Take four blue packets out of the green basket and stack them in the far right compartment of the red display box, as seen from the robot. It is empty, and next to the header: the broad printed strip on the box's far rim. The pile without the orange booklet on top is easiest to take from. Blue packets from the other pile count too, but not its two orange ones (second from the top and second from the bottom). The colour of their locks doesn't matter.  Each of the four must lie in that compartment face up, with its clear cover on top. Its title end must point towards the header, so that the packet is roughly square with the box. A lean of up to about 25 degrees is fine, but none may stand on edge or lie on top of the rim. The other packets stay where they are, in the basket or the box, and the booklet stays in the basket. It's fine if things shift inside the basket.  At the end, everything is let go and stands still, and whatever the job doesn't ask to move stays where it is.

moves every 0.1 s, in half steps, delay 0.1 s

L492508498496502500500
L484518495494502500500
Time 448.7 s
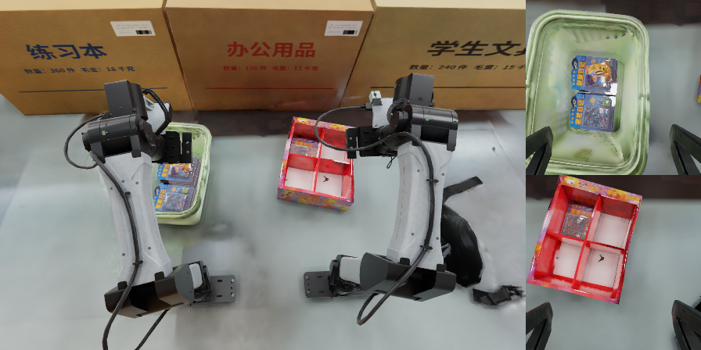C561 R564637354499588547600498506098 L443636347499587550600500503098

L466544489484506499494
L451568482476510497494
L447602480470516497492
L453624476468522497495
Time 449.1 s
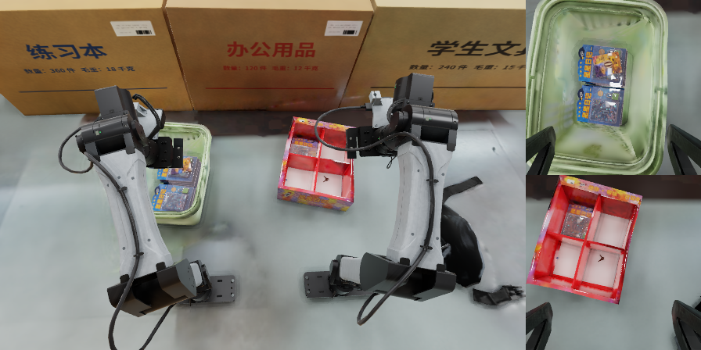C561 R564637354499588547600498506098 L436643345498590543600501504093

L475636481474524497500
L484636489484524499500
L494628498492522502500
L492618502496518504500
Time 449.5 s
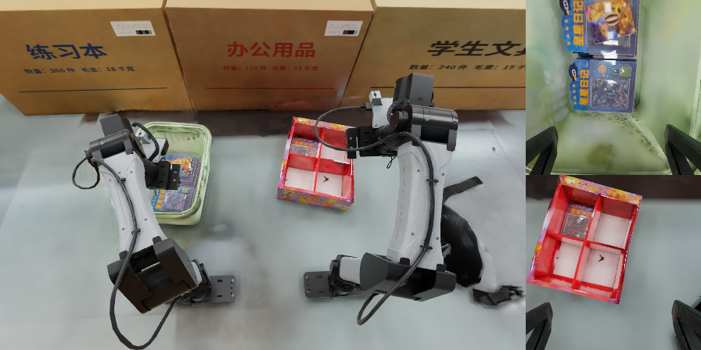C561 R564637354499588547600498506098 L432667339504597524600497496090

L491590512504514506500
L489574520506510506500
L491550522508506506500
L493536520506504504500
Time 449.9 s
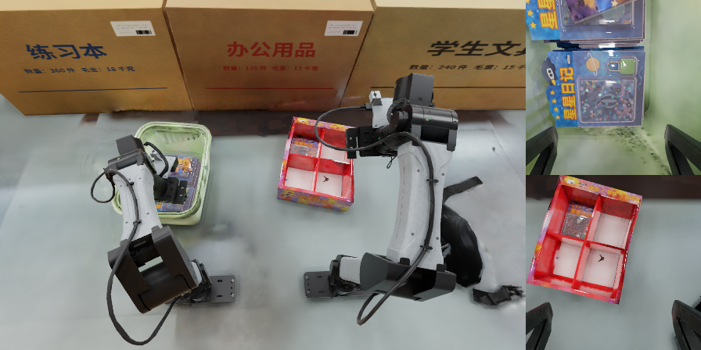C561 R564637354499588547600498506098 L432683339505598521599497490090

L495520514504504502500
L498510510
L500506504
L502506500
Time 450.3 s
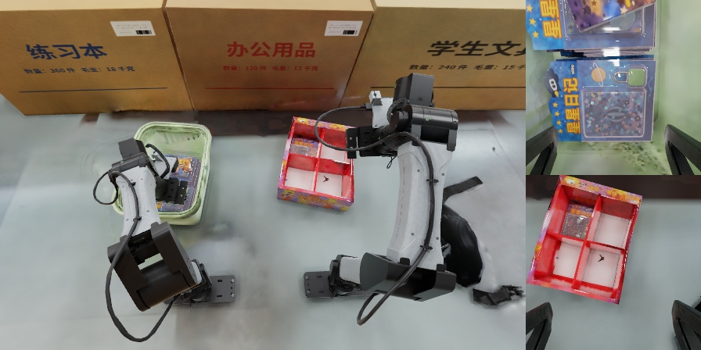C561 R564637354499588547600498506098 L431686341503597524599499490090

L504506498
L504506496
L504506496
L504504496
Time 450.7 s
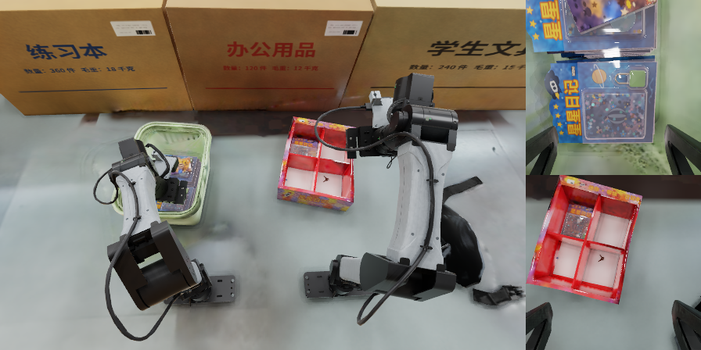C561 R564637354499588547600498506098 L431686341503597524599499489090

L504502496
L504502498
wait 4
L502510500
L504520500
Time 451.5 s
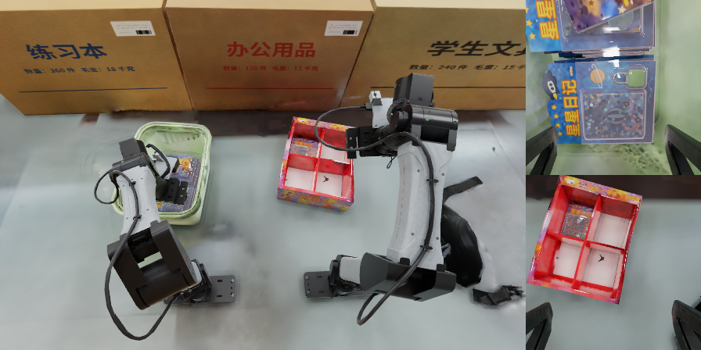C561 R564637354499588547600498506098 L431687341504597523599499488090

L504534504
L502540510
L497532514506498502500
L493522516508496502500
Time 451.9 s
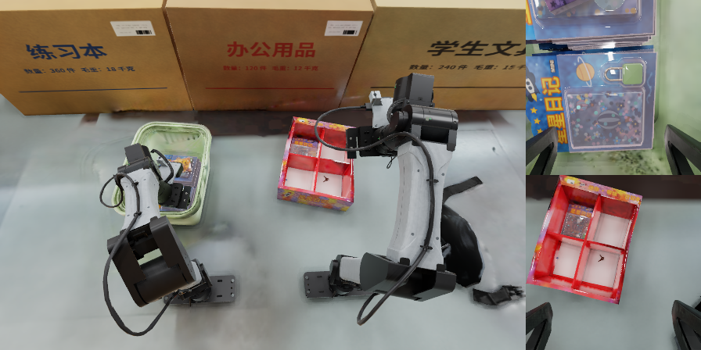C561 R564637354499588547600498506098 L433693339506598520599497487090

L491508518510496504500
L491500518508496502500
L493498514506496502500
L493496512506496502500
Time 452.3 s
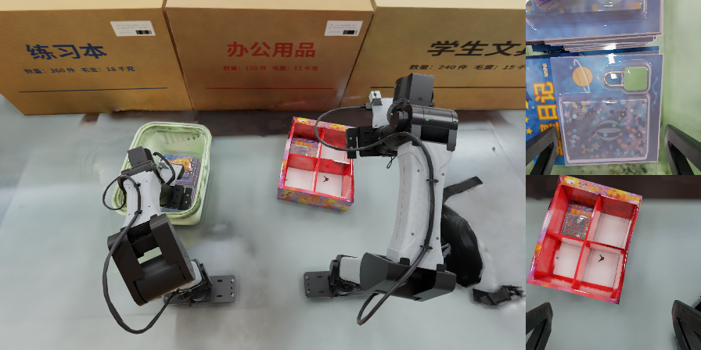C561 R564637354499588547600498506098 L433696340505598521599498487090

L493496512504496502500
L496496510
L496496508
L496496506
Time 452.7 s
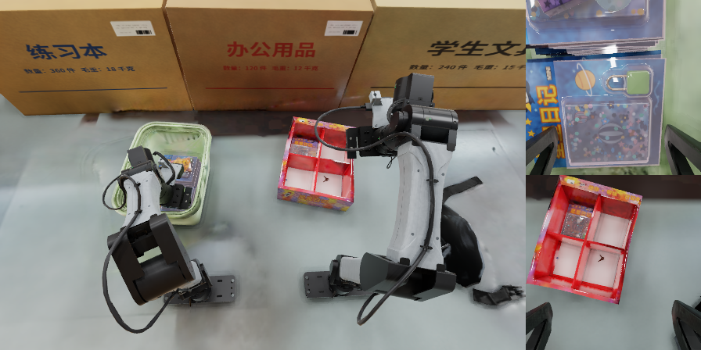C561 R564637354499588547600498506098 L433696341504597522599498488090

L496496504
L496496504
L498496504
L498496502
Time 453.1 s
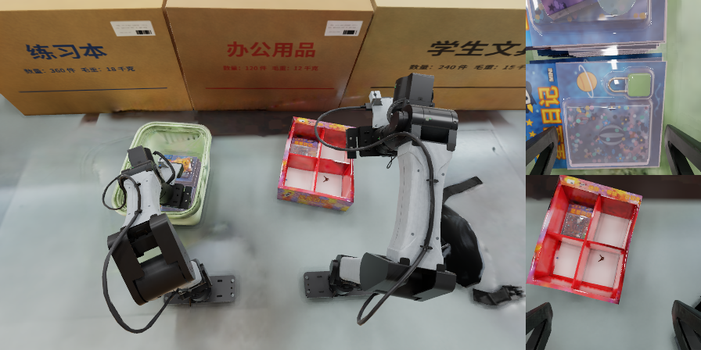C561 R564637354499588547600498506098 L432695341504597523599499489090

L498496502
L498496502
L498496502
L498496502
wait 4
L500502500500500500495
L500506500500500500495
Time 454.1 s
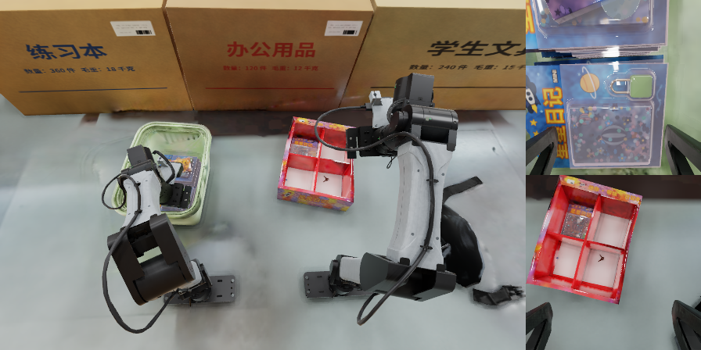C561 R564637354499588547600498506098 L432695341504597523599499489089

L500506500500500500490
L500508500500500500490
L500512498500500500490
L500516496500500500493
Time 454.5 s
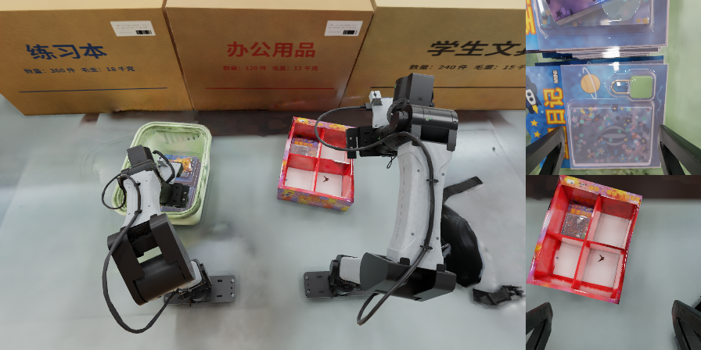C561 R564637354499588547600498506098 L432695342503597523599499489077

L502522494498500498495
L502526492
L504524490496500498490
L504520490498500498495
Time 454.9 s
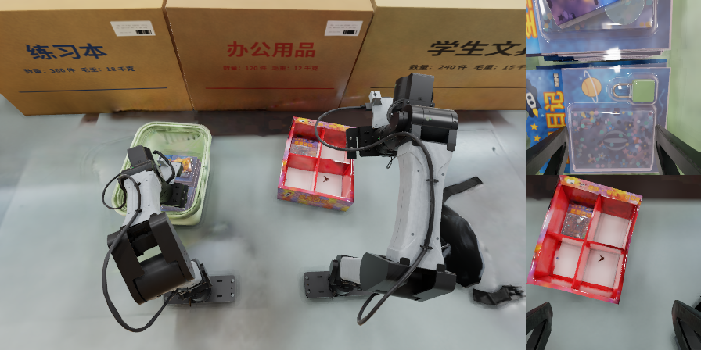C561 R564637354499588547600498506098 L432696342503597524599500489070

L504516492498500498490
L504516490498500498495
L504516490498502498495
L505504486498502498495
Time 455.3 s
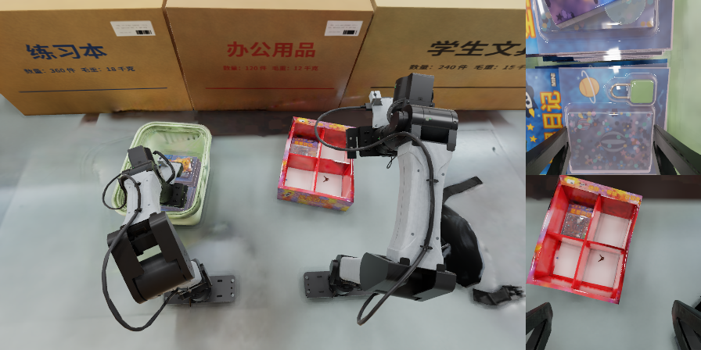C561 R564637354499588547600498506098 L432696342503597524599500489068

L505492484496500498505
L505456484
L505422484
L500382492500500498500
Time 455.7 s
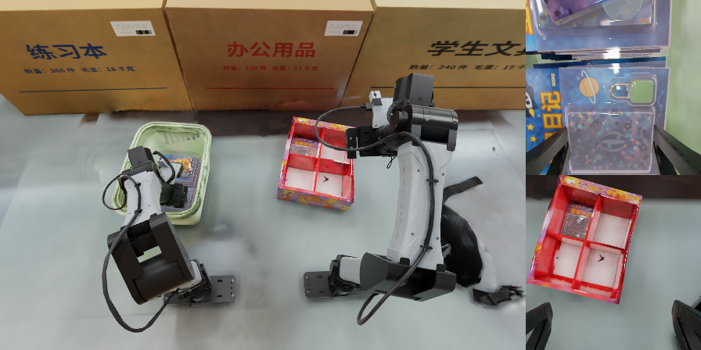C561 R564637354499588547600498506098 L432695341504597523599499489068

L498360498506500500500
L500350490510498498500
L507348480510496494500
L519350475512496493500
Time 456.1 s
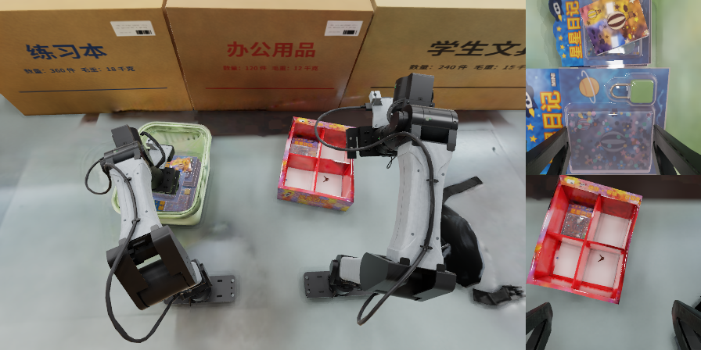C561 R564637354499588547600498506098 L430674344501596529599502490068

L529352475514496493500
L564384467510504490500
L594410458507512488500
L632450448501522488500
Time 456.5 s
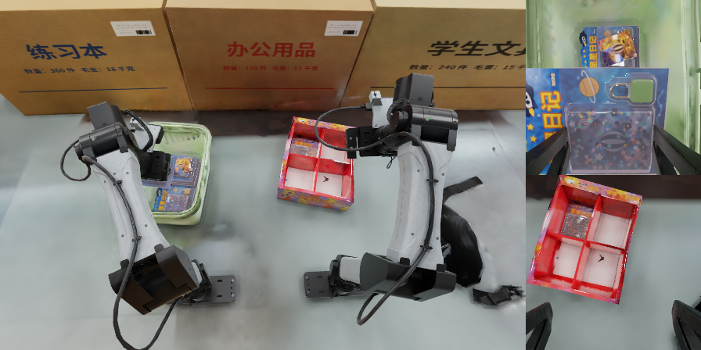C561 R564637354499588547600498506098 L432652344500593537599504490068

L653472443498528490500
L649484443496526492500
L633496444494520494500
L612502451492514498500
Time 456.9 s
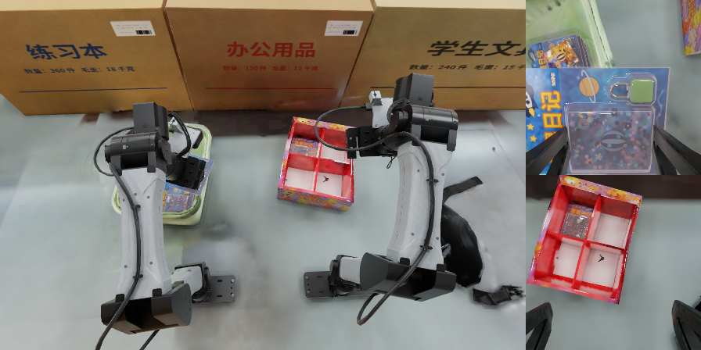C561 R564637354499588547600498506098 L458647337512592538595501469068

L606504457494512498500
L600500460496510500500
L598498462498508500500
L604498463498510500500
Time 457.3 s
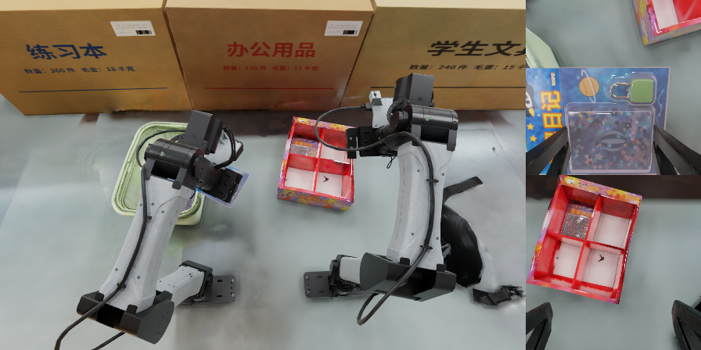C561 R564637354499588547600498506098 L479648330519593532588498453068

L610498467498510500500
L611518475498510502500
L609534483502508500500
L578568493502502500500
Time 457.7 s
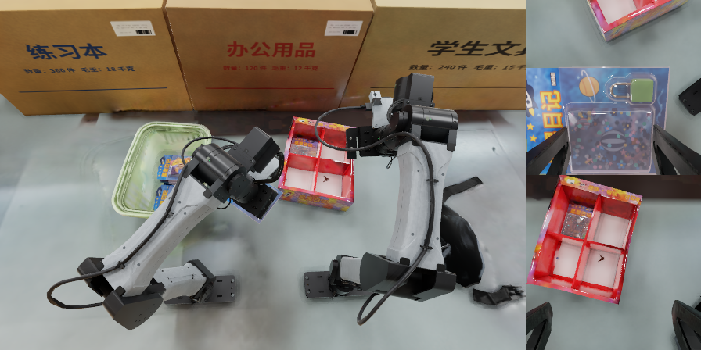C561 R564637354499588547600498506098 L498651322521595524580497440068

L552598502500498502500
L525614513500494504500
L519614519502494502500
L519612521504496500500
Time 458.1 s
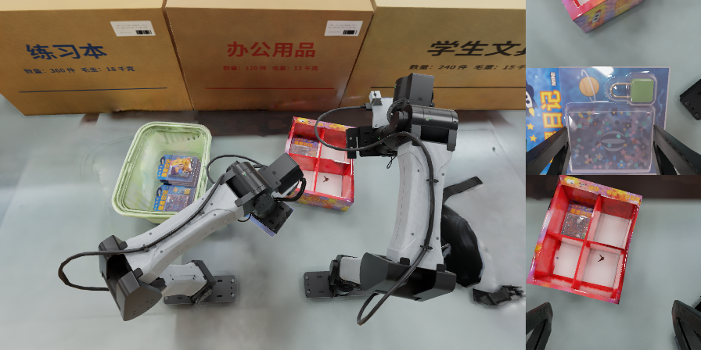C561 R564637354499588547600498506098 L505668319516597519579498438068

L519612521504496498500
L519612521506498498500
L519612521506498498500
L519598521506498498500
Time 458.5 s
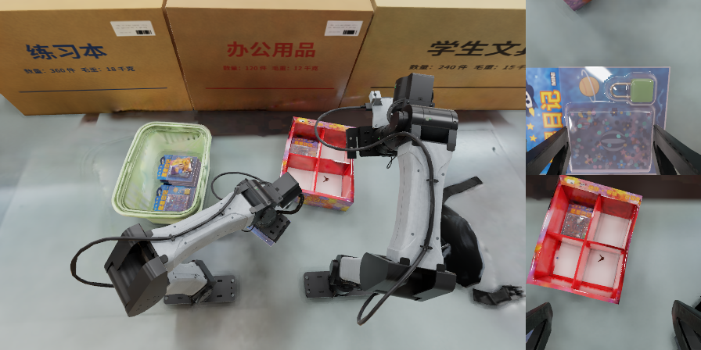C561 R564637354499588547600498506098 L505690319512598515579500439068

L521584523506498496500
L521554523508498494500
L517534521508498494500
L513514517508498494500
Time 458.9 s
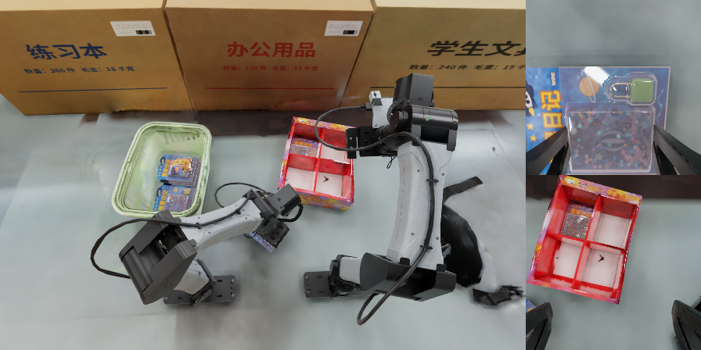C561 R564637354499588547600498506098 L506704320510598514579500439068

L509504512506498496500
L504500508
L500500506
L498502504
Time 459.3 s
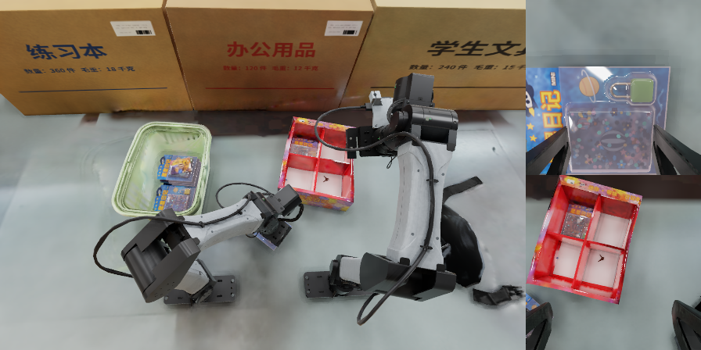C561 R564637354499588547600498506098 L507705321513598516579500439068

L498502504
L496502504
L496500502
hold
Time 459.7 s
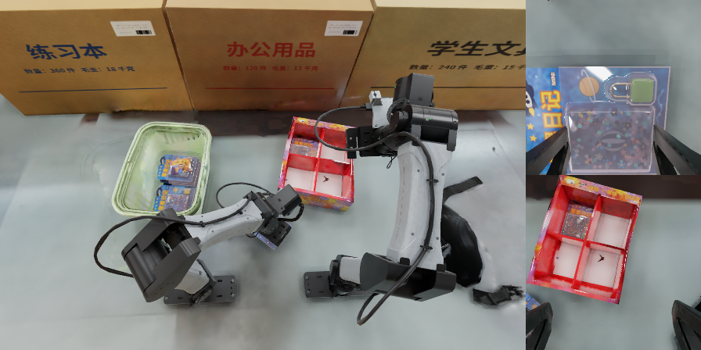C561 R564637354499588547600498506098 L507705321513598517579500439068

hold
hold
hold
L500514500502498500500
L500528502504496498500
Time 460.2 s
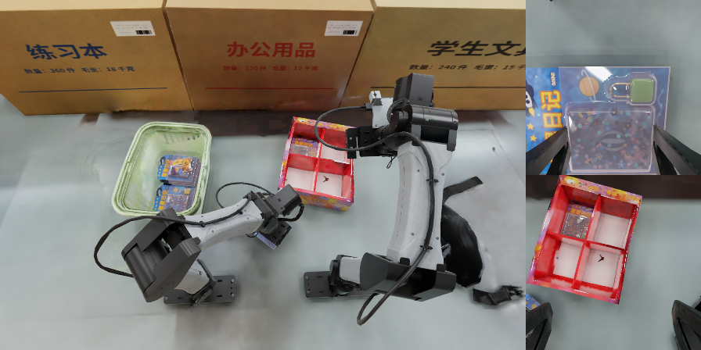C561 R564637354499588547600498506098 L507705322512598517580501439068

L500534502
L504532504
L510516508
L512504509504500494500
